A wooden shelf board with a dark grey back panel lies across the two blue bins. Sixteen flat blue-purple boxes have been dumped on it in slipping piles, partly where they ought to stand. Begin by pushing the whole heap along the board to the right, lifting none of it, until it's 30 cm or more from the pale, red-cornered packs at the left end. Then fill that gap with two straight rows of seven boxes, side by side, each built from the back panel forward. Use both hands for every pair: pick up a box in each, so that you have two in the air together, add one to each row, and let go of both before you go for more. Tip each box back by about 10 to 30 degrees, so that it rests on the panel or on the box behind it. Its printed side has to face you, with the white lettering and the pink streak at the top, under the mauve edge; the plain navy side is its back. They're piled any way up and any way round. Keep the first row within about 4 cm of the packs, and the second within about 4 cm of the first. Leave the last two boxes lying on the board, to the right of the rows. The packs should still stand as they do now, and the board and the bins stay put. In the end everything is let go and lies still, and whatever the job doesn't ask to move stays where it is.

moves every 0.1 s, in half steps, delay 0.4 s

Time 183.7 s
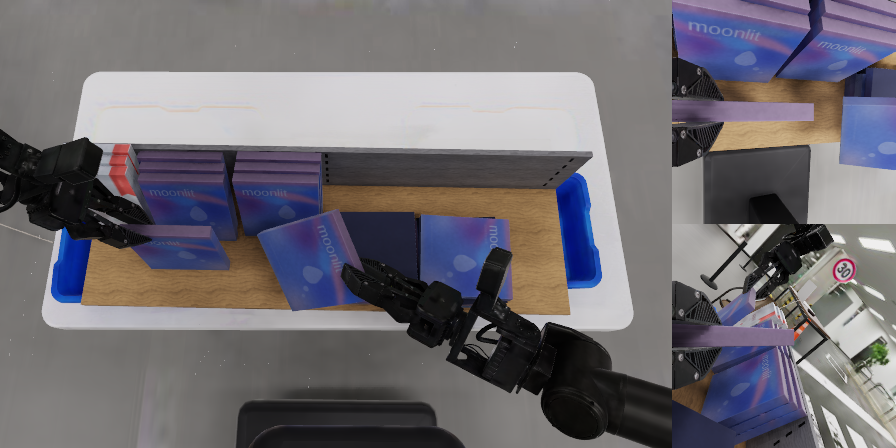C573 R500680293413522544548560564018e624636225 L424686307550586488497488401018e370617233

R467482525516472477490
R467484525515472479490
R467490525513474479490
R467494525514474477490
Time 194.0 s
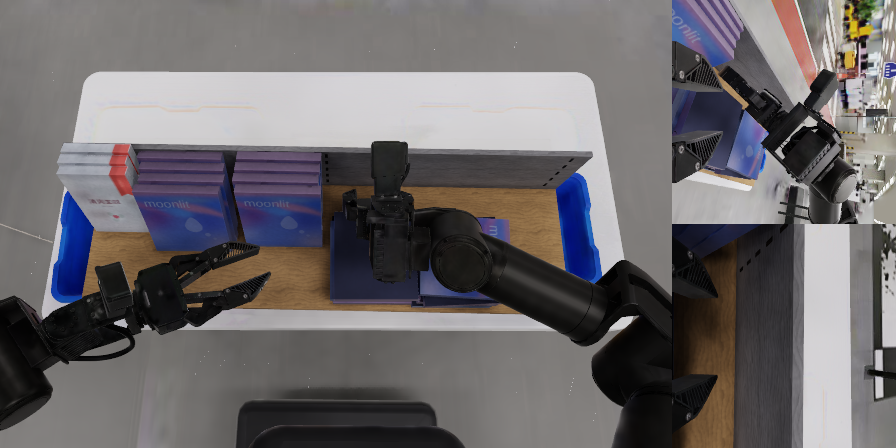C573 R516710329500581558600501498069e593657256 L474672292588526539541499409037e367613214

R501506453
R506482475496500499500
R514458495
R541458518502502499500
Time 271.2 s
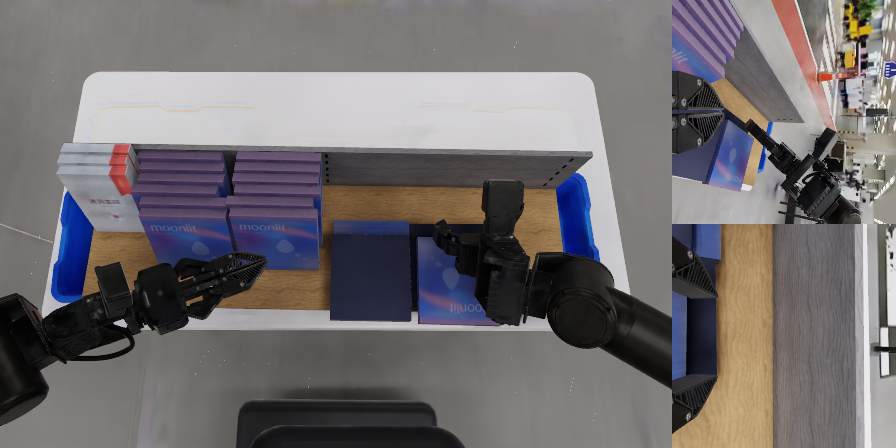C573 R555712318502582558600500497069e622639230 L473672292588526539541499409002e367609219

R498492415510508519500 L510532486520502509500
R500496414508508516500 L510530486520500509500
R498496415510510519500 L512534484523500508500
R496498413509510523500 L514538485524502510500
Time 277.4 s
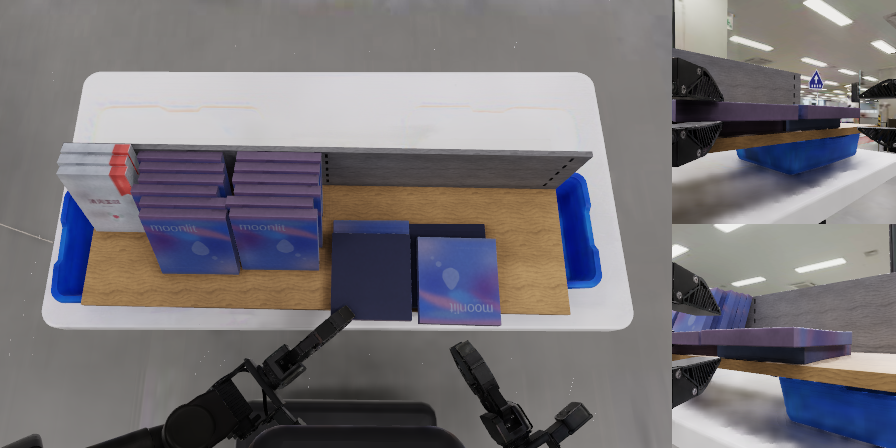C573 R551720267454500589500600500039e619650197 L505719280578501563500600499019e391667211

L498506500
L498506500
L498506500
L498506500
L498506500
L498506500
L498506500
L498506500
L498506500
L498506500
L498506500
R501500502500516500500 L498476500
R503500505500530500500 L498446500
R495498503499536504500 L494430490493502496490
R499498506500538502500 L498422483487506493490
R499498504500536502500 L490434471478510491490
R499498504500536502500 L486440464470512489490
R501498504500538502500 L485446459467512490490
R501498506501538502500 L485442459468512488490
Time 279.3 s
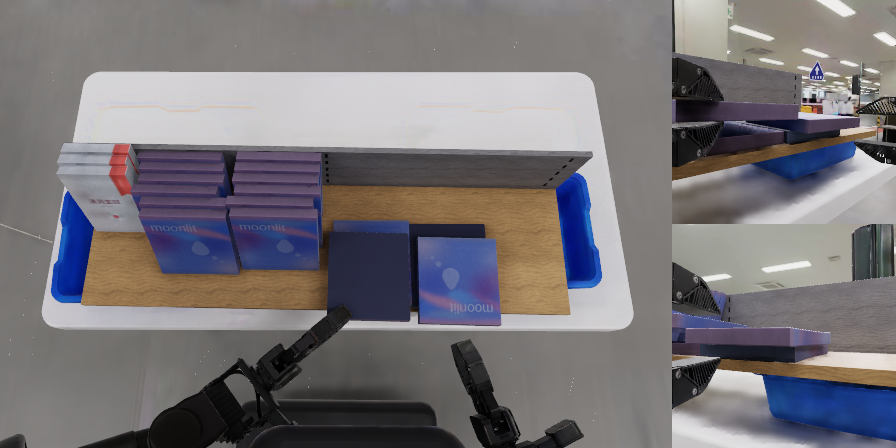C573 R552720268478500598501600500039e612657192 L503710278579507560499599489018e384659212

R499500504501522502500 L485444461468512488490
R500502502500506502500e485506484 L479448466467512490490
R504502499 L473450477467510492490
L464452485466510496490
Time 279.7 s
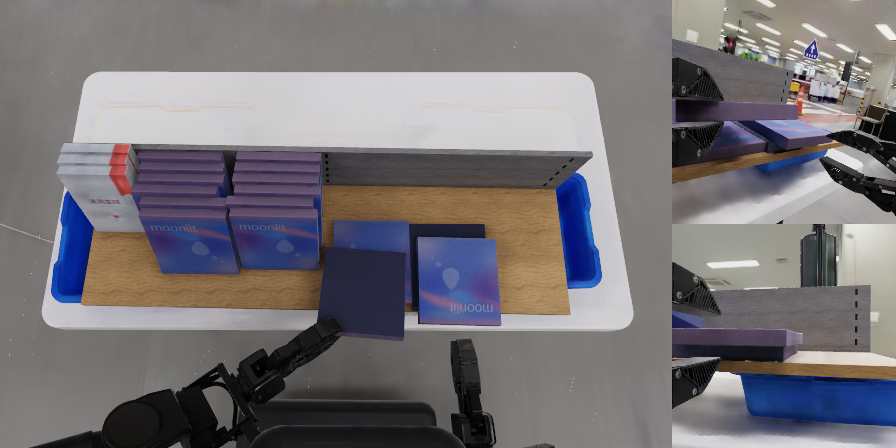C573 R552720268501499600500600501039e604664187 L499704271584517552503594466018e376647214

L456456496467508498490
L450458504469506499490
L444464509467504500490
L441468513467504502490
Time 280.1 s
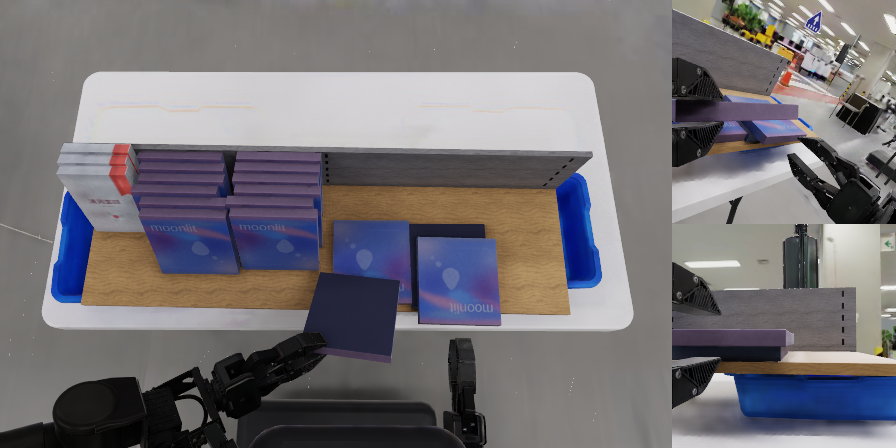C573 R552720268504499600500600501039e600666184 L490697264588529538502578437018e369628217

L439470514466504504490
L439470514466504504490
L438472518468504503490
L437476524470502503490
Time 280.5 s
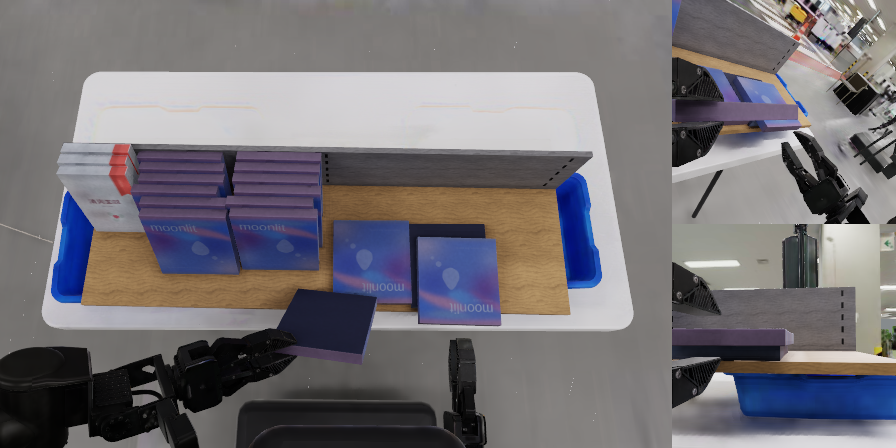C573 R552720268504499600499600501039e600666184 L478691265588539526498557418018e368610219

L458484519483500504490e507464514
L460488521486500505490e508468516
L451488523478500505490
L447490531480498506490
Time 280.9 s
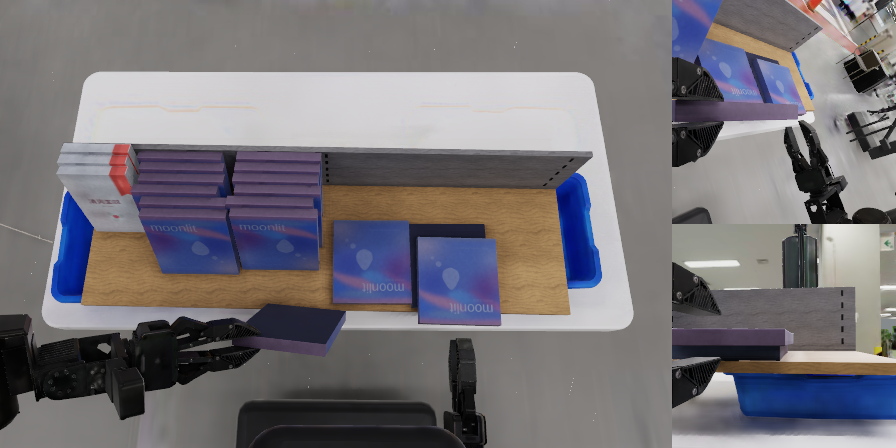C573 R552720268504499600499600501039e600666184 L466687268587547514495537407018e369600220

L449492531484498506490
L444494536484498506490
L441494541484498508490
L462496530490498506490
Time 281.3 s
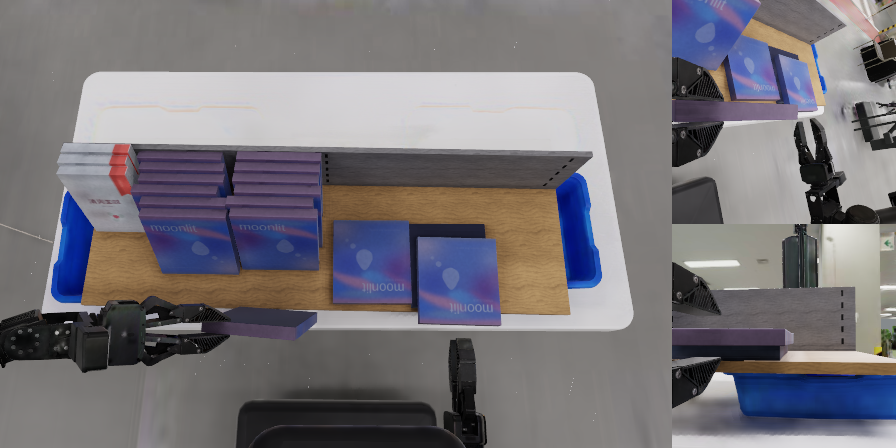C573 R552720268504499600499600501039e600666184 L454686273585553506494521402018e370594222

L462496530490498506490
L451496534484498506490
L445496542486496509490
L462498530490498506490
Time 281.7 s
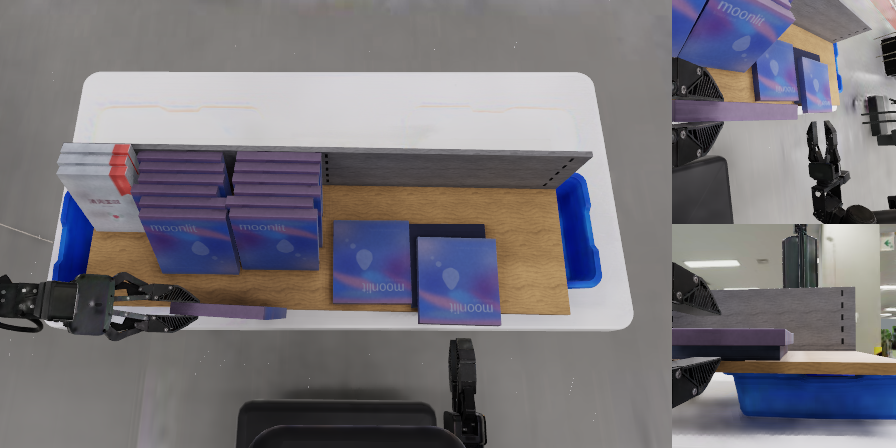C573 R552720268504499600499600501039e600666184 L444685279582557502494511401018e370593224

L469498526493498504490
L472498524491498504490
L474498525493498504490
L481498520495498503490
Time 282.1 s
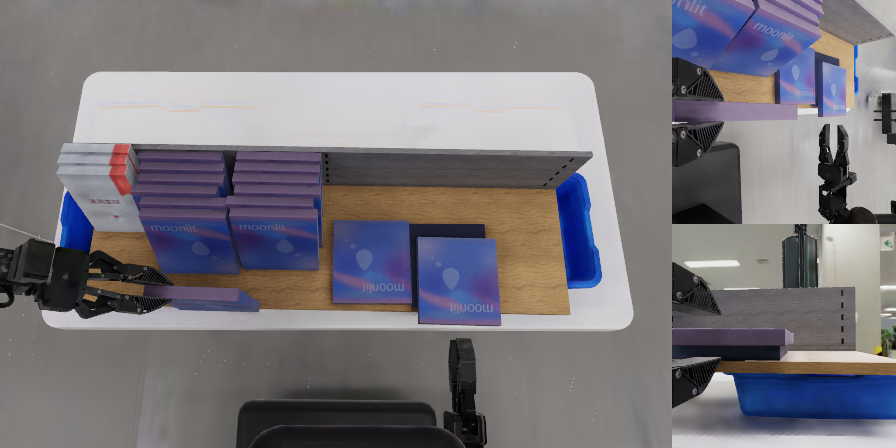C573 R552720268504499600499600501039e600666184 L433685285579561495495498400018e370594225

L484498517
L489498514498500501490
L491500512496500501490
L493498513
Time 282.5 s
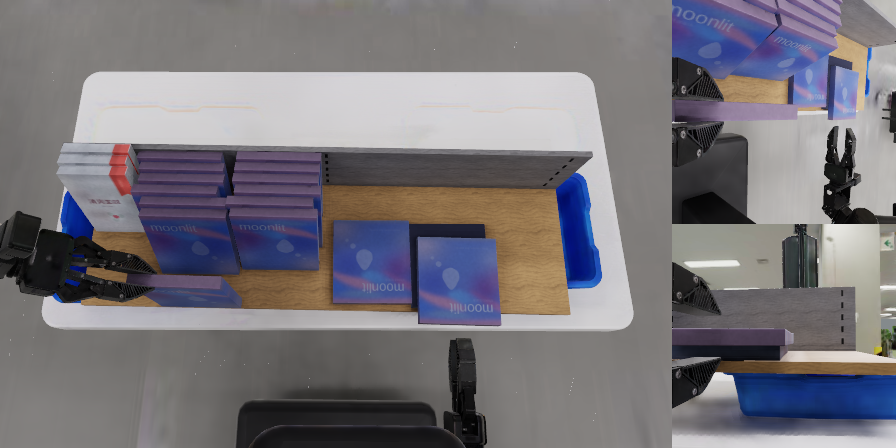C573 R552720268504499600499600501039e600666184 L428684288577563492496493400018e370596226

L491498510498498501490
L491498510e501500504
L496498509
L501500504
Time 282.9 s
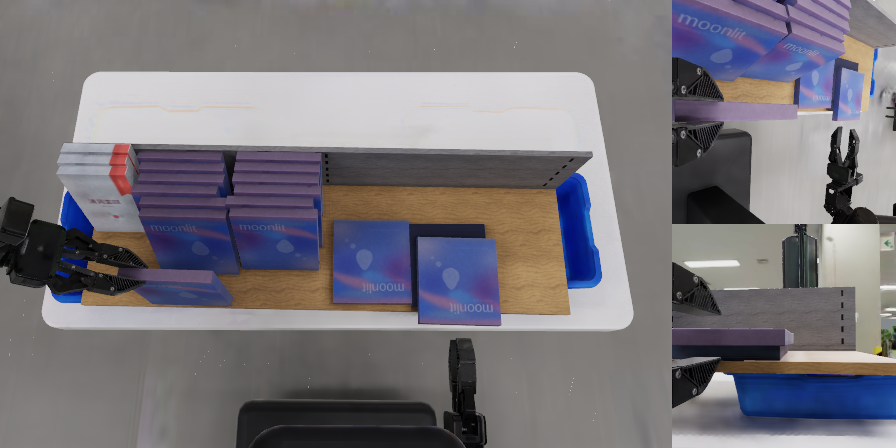C573 R552720268504499600499600501039e600666184 L425684290576564490496489401018e370598227

L503500503
L504500501
L506500501
L506498501
